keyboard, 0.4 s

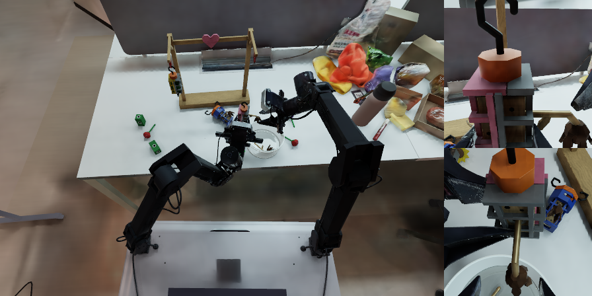R 141 693 510, -73 67 14, 15 -3 99, 41. L 68 704 512, 19 -17 97, 98 0 -20, 38. Camera 865, -1 87 48, 100 1 0

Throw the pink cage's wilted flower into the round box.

R> a10 f8 w2 i2 e1 L> x38
